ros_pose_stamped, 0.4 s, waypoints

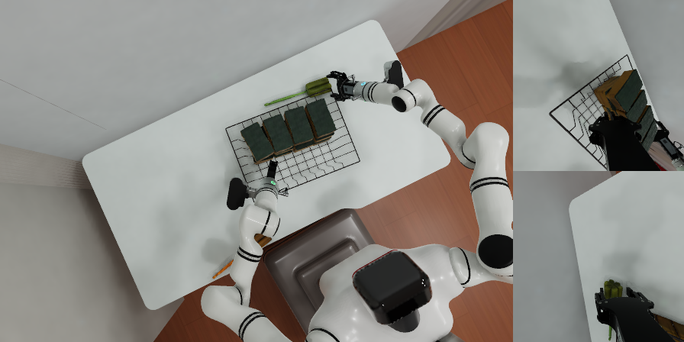R 543 -269 52, 53 20 -83, -85 15 -50, 61. L 401 44 95, 37 -33 -87, 65 -57 50, 9. Camera 329 139 1225, 7 -4 -100, -49 -87 0
right_pose: {position: {x: 0.5431, y: -0.2694, z: 0.0520}, orientation: {x: -0.643, y: 0.706, z: -0.107, w: 0.275}}
right_gripper: {position: 0.0606}
left_pose: {position: {x: 0.4012, y: 0.0445, z: 0.0951}, orientation: {x: 0.880, y: 0.400, z: 0.102, w: 0.236}}
left_gripper: {position: 0.0094}

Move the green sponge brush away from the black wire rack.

right_pose: {position: {x: 0.5557, y: -0.2578, z: 0.0306}, orientation: {x: -0.641, y: 0.708, z: -0.103, w: 0.278}}
right_gripper: {position: 0.0613}
left_pose: {position: {x: 0.3710, y: 0.0780, z: 0.1191}, orientation: {x: 0.853, y: 0.475, z: 0.089, w: 0.196}}
left_gripper: {position: 0.0340}
